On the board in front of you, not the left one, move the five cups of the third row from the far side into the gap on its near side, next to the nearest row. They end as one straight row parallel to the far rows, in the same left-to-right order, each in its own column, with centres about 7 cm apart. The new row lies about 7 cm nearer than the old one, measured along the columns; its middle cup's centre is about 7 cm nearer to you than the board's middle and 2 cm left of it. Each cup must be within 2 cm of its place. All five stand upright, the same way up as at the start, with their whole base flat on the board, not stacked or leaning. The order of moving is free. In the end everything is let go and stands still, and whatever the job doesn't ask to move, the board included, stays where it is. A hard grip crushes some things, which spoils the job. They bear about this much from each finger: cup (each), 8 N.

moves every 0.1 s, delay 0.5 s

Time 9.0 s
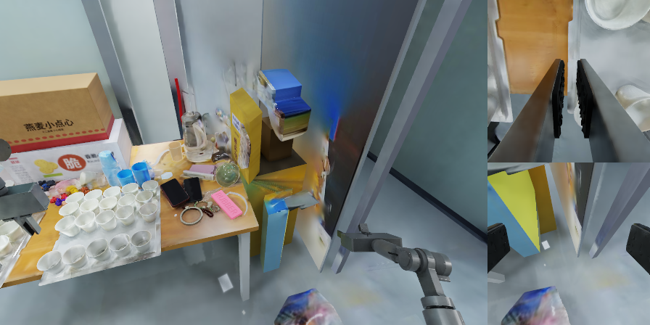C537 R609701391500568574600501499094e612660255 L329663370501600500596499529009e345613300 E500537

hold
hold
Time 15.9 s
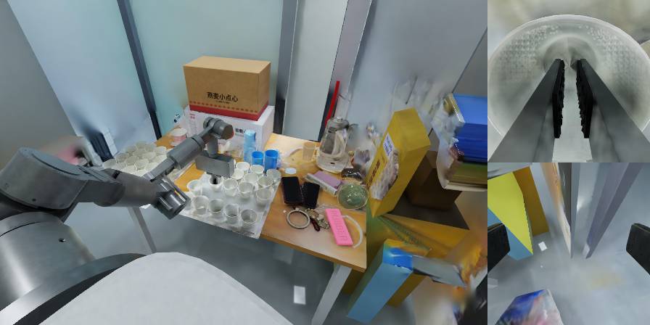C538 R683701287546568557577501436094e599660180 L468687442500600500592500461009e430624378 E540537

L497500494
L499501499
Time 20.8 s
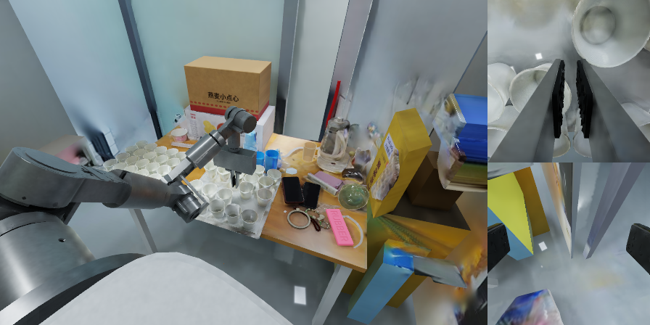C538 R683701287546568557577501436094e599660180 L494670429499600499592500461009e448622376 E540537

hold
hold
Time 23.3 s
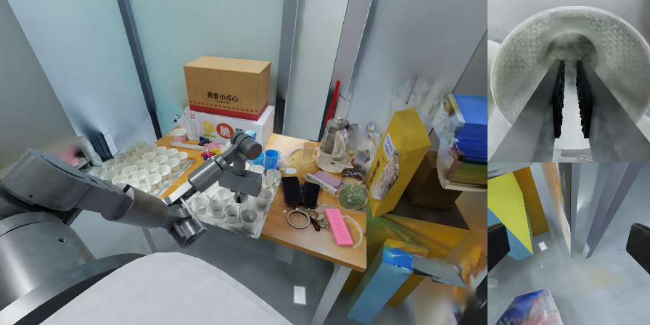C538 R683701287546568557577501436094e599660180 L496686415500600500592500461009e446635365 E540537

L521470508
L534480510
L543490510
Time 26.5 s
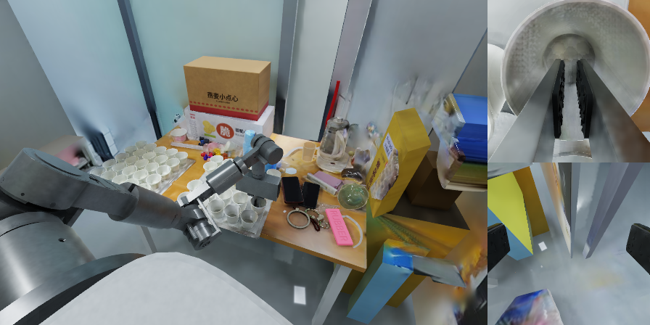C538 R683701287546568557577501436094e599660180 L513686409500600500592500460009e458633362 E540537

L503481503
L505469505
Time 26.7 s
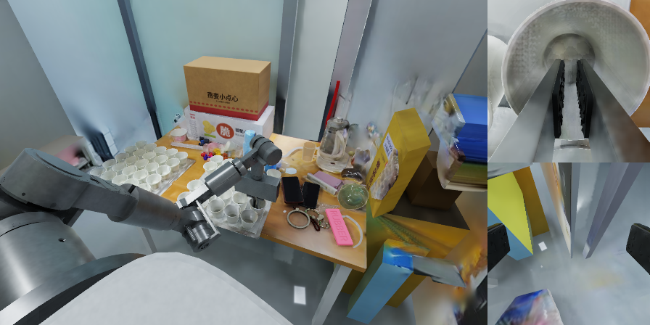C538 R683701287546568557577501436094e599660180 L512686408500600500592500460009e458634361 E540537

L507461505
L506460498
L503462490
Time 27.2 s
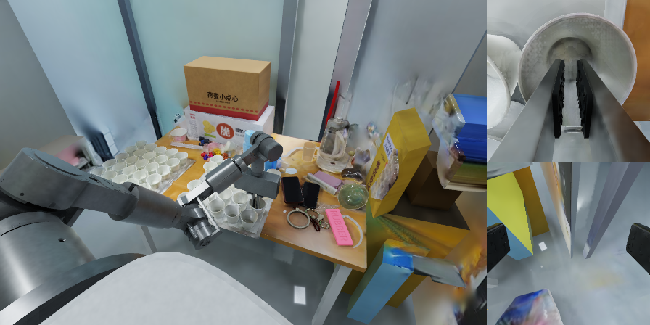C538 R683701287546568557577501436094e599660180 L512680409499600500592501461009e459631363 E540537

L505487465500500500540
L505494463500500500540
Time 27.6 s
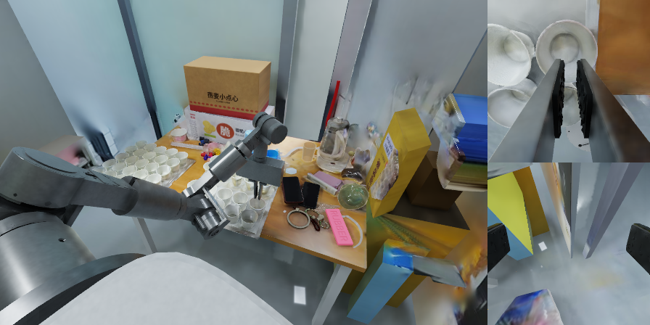C538 R683701287546568557577501436094e599660180 L514664406499600500592501461019e465626365 E540537

L502500489
L500500497
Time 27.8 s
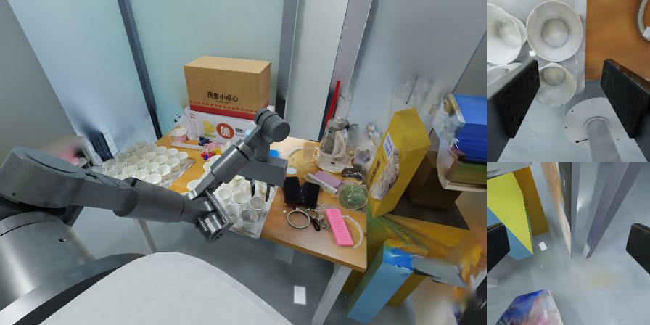C538 R683701287546568557577501436094e599660180 L515659400500600500592500461056e468627363 E540537

hold
hold
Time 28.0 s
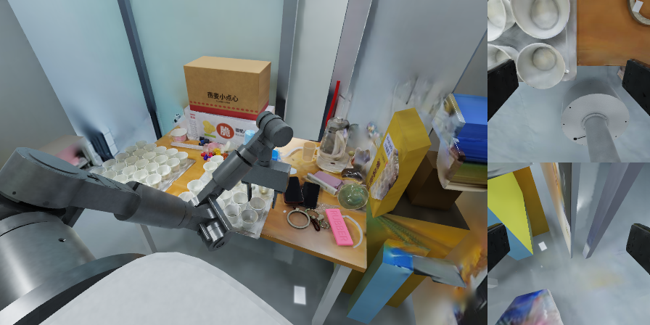C538 R683701287546568557577501436094e599660180 L517658391500600500592500461093e471630358 E540537

hold
hold
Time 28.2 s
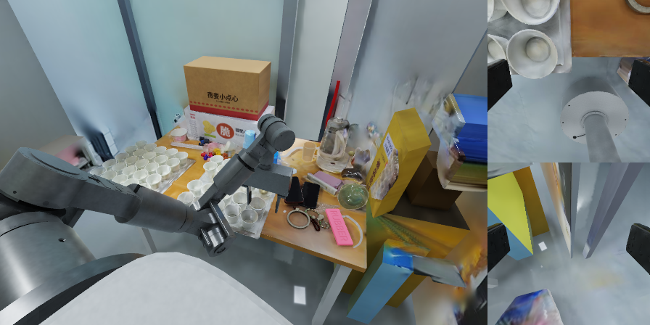C538 R683701287546568557577501436094e599660180 L517658388500600500592500461094e472631356 E540537

hold
hold
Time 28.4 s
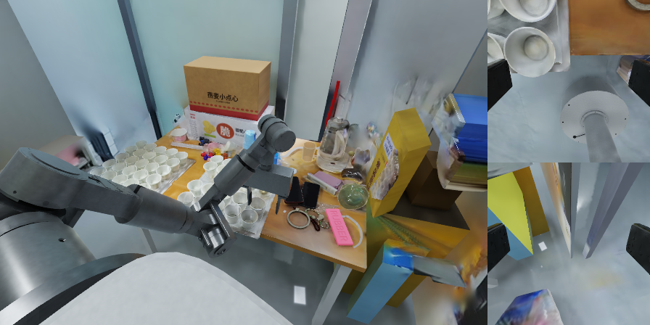C538 R683701287546568557577501436094e599660180 L517658388500600500592500461094e472631356 E540537

hold
hold
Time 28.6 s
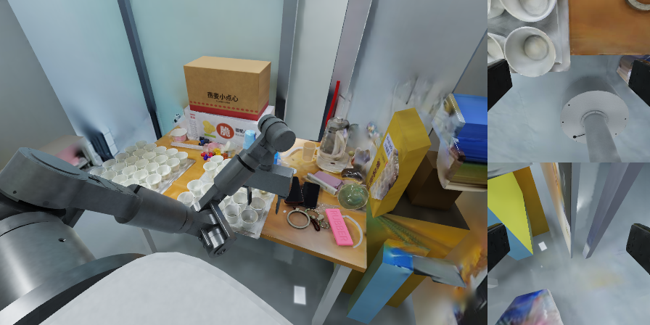C538 R683701287546568557577501436094e599660180 L517658388500600500592500461094e472631356 E540537

hold
hold
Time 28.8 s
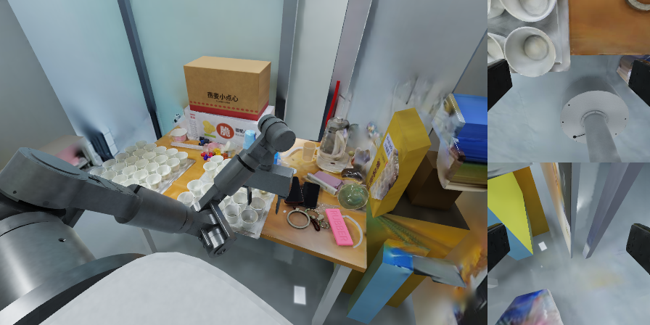C538 R683701287546568557577501436094e599660180 L517658388500600500592500461094e472631356 E540537

hold
hold
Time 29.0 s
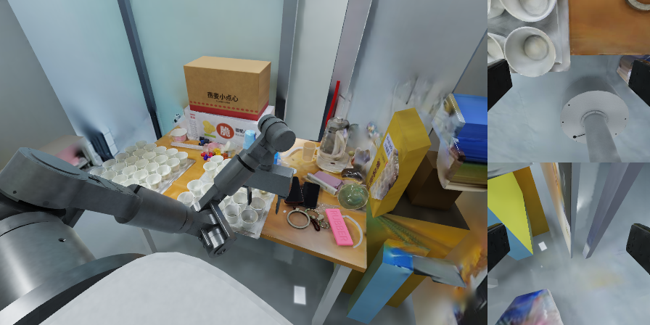C538 R683701287546568557577501436094e599660180 L517658388500600500592500461094e472631356 E540537

hold
hold
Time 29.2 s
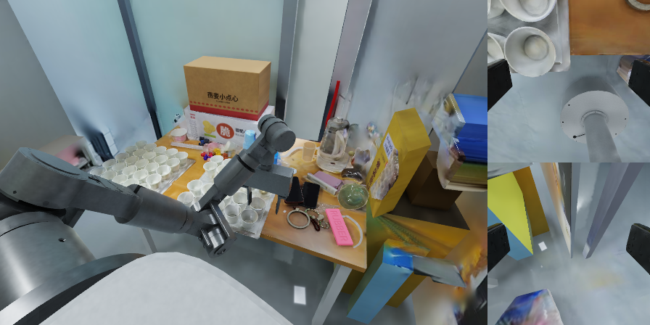C538 R683701287546568557577501436094e599660180 L517658388500600500592500461094e472631356 E540537

done
